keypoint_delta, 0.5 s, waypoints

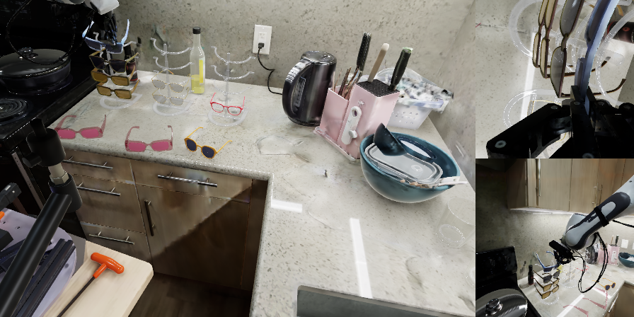R -406 378 1068, 4 93 37, -2 -37 93, 7. Camera 613, 3 63 78, 100 -5 0

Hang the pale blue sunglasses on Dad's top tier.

R498508504500494514500498501
